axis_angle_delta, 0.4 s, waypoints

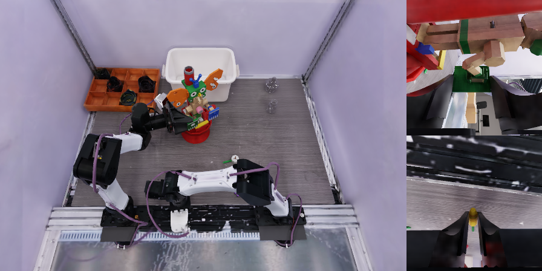R 71 88 45, -3 -4 -100, -14 99 -4, 15. L 325 56 200, 29 -96 -3, -8 -6 99, 62. Camera -171 7 968, 49 -1 -87, -1 -100 0

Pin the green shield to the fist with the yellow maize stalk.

right position: 0.0 0.3 2.2; rotation: 0.98 -0.19 -0.04 2.5; gripper: 0.0
left position: 0.0 0.0 0.0; gripper: 4.6
